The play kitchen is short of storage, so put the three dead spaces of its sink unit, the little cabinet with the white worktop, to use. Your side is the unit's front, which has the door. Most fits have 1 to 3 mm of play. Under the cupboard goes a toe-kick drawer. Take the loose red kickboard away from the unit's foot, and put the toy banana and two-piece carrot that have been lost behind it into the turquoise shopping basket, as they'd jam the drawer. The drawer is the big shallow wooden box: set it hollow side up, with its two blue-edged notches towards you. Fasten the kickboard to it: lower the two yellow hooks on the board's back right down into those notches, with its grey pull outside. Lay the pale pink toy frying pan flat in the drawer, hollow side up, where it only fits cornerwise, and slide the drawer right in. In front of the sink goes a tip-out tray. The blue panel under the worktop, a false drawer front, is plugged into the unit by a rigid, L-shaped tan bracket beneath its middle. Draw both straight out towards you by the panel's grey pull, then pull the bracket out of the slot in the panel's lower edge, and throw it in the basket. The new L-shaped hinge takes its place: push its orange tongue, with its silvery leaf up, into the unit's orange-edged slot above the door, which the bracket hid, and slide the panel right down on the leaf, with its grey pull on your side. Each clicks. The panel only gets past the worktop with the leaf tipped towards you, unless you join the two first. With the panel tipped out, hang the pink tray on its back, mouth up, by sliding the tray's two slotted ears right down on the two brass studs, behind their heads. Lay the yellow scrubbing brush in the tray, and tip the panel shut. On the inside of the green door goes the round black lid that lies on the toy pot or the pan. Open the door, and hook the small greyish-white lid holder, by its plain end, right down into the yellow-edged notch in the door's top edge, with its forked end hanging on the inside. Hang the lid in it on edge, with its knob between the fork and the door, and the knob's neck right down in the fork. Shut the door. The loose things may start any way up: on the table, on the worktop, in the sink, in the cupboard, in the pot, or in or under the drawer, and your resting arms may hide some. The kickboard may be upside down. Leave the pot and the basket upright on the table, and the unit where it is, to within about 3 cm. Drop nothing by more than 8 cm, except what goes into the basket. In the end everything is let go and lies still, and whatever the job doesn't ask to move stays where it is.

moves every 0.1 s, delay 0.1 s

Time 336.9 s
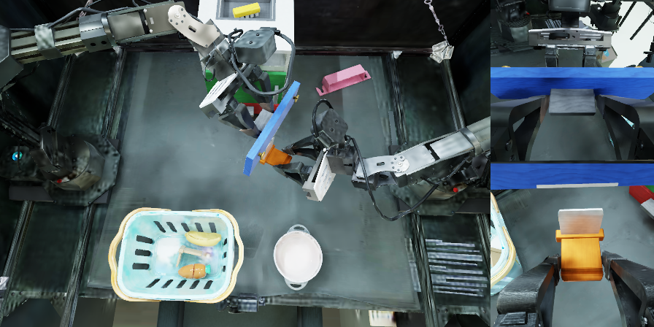C570 R516642304420550533548519586040 L509621311562560450547523585050

R497492499
R497491499
R497492499
R497492499
R497492499
R497492499
R497492499
R498492499
R498493500
R497494499
R497496499
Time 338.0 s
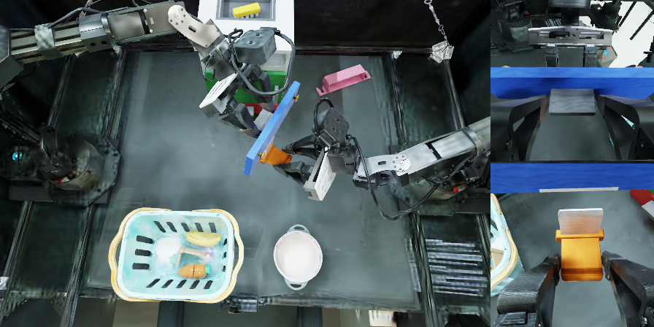C570 R516642304420549533547520586040 L509621311562560450547523585050

R498496499
R498496499
R498496499
R497496499
R498496499
R497496499
R498496499
R497496499
R497496499
R498496499
R498497499
R498496499
R498496499
R498496499
R498496499
R498496499
R498496499
R498497499
R498497499
R499498499
R499498499
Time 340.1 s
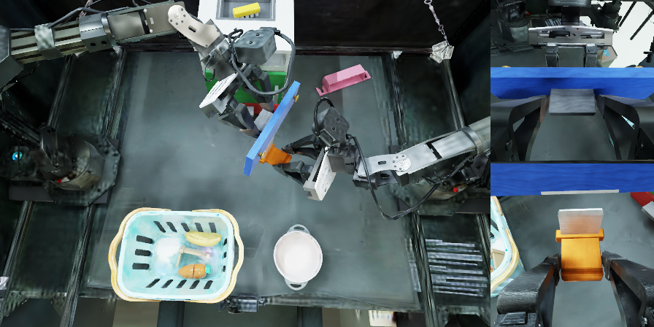C570 R516641304419549533547520586040 L509621311562560450547523585050

R499498499
R499498499
R499498499
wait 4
R499496501
R499491502502501501490
